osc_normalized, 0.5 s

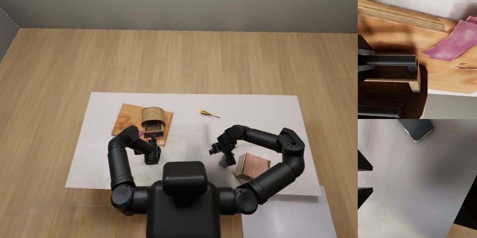R 287 -195 191, -9 29 -95, -29 91 30, 24. L 435 219 70, 84 7 -53, 53 5 85, 14. Camera 6 3 1375, 40 2 -92, 1 -100 -2

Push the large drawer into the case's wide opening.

[0.000, 0.000, 0.000, 0.000, 0.000, 0.000, 0.52, 0.222, 0.022, -0.002, -0.001, 0.005, -0.003, 1.00]
